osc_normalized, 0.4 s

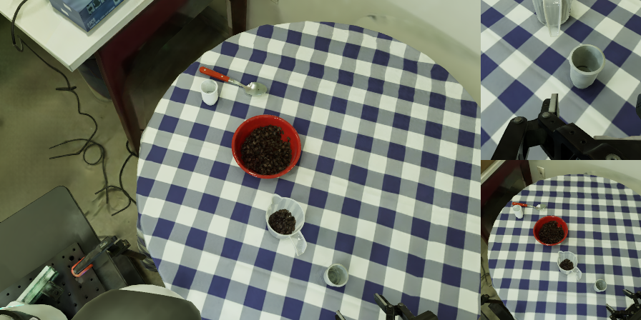R 537 -312 92, 18 69 -70, 97 -25 1, 80. Camera 346 -188 928, 21 29 -93, 80 -60 0

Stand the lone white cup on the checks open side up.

[0.000, 0.005, 0.000, 0.000, 0.000, 0.000, -0.81]
